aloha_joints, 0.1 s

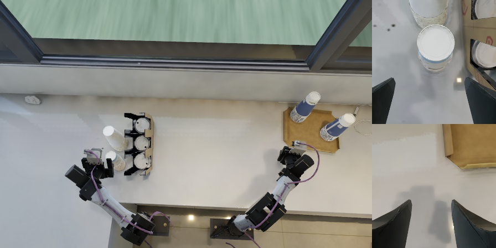R joints -45 99 64 1 -30 -17, 383 -494 126, 86 -15 -49, -18 -98 -3, 45. L joints 56 76 72 -49 41 41, 255 429 224, 80 1 -60, 1 -100 0, 80. Camera 0 -1 1362, 39 3 -92, 4 -100 -2
[0.979, 1.328, 1.264, -0.853, 0.718, 0.715, 0.92, -0.787, 1.732, 1.117, 0.017, -0.530, -0.297, 0.52]

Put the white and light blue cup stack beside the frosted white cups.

[0.979, 1.328, 1.264, -0.853, 0.718, 0.715, 0.92, -0.816, 1.591, 0.964, 0.024, -0.561, -0.246, 0.52]
